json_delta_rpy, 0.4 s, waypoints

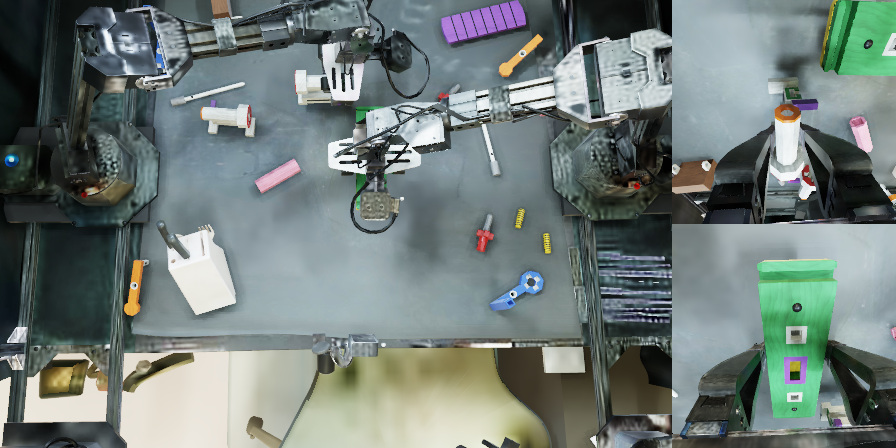R -5 -30 55, 1 0 -100, 1 100 0, 54. L 146 45 95, 1 17 -99, -100 -4 -2, 20. Camera -291 28 1039, 18 1 -98, -1 -100 -1

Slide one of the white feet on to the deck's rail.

{"right": {"position": {"x": 0.9, "y": 1.9, "z": -0.2}, "rotation": {"roll": 0.2, "pitch": 0.0, "yaw": 0.1}, "grip": 0.20}, "left": {"position": {"x": -17.2, "y": -6.5, "z": -1.5}, "rotation": {"roll": 0.0, "pitch": 0.5, "yaw": -1.5}, "grip": 0.00}}
